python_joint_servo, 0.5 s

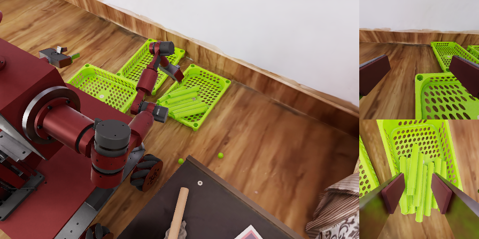R joints 152 -106 -93 -39 -22 85 28, 662 -176 215, 35 -21 -91, -27 -96 12, 39. L joints -65 -92 104 -131 25 37 -17, 475 429 271, 94 1 -33, 2 -100 1, 92. Camera -158 -702 1229, 48 30 -82, 53 -85 0
right.servo_j([2.647, -1.852, -1.630, -0.683, -0.385, 1.486, 0.488])
right.gripper.move(0.039)
left.servo_j([-1.127, -1.600, 1.822, -2.287, 0.430, 0.652, -0.305])
left.gripper.move(0.092)

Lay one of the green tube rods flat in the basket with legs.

right.servo_j([2.637, -1.892, -1.671, -0.511, -0.435, 1.335, 0.648])
right.gripper.move(0.038)
